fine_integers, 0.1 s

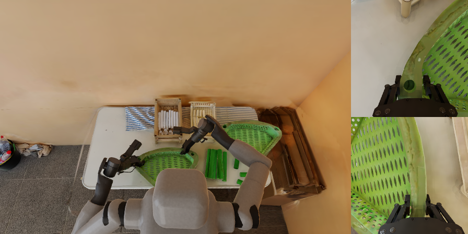R 387 -24 70, -22 47 -85, 95 -9 -29, 23. L 330 221 68, 44 -38 -82, -57 -82 7, 39. Camera -87 22 1259, 52 0 -86, 1 -100 1
38704,-2405,7024,-19835,-16868,-1965,2323,32963,22096,6823,26627,-8000,8088,3924

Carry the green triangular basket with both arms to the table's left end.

38910,-2332,7438,-19853,-16872,-1995,656,33168,22090,7217,26616,-8033,8159,694
